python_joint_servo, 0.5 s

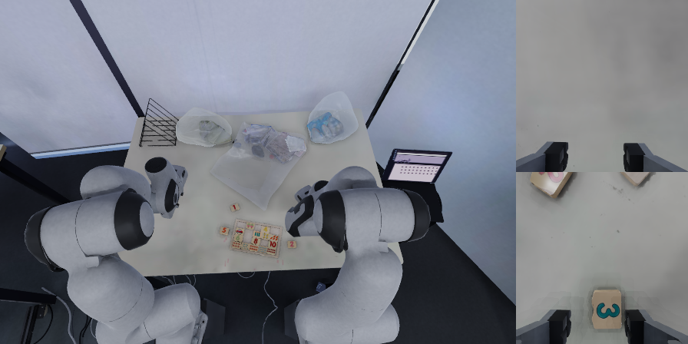R joints 0 19 1 -156 0 176 -78, 382 -239 38, 0 1 -100, 83 56 0, 41. L joints 20 12 -11 -149 6 161 -30, 430 308 97, -1 -1 -100, 98 -20 0, 41. Camera -12 -31 1158, 48 1 -88, 2 -100 -1
right.servo_j([0.004, 0.335, 0.018, -2.730, -0.005, 3.064, -1.356])
right.gripper.move(0.041)
left.servo_j([0.348, 0.211, -0.193, -2.606, 0.110, 2.807, -0.531])
left.gripper.move(0.041)

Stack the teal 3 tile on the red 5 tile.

right.servo_j([0.011, 0.363, 0.012, -2.700, -0.023, 3.060, -1.347])
right.gripper.move(0.042)
